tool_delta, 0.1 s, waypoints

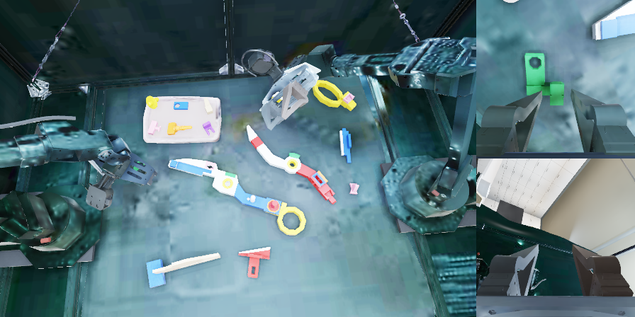R 76 548 305, -39 -32 -86, 53 -84 7, 45. L -266 752 255, 2 100 1, 91 -1 -42, 37. Camera 795, -1 93 37, 100 1 0

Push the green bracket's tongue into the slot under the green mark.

R501499500500500500500 L498498511501499499501
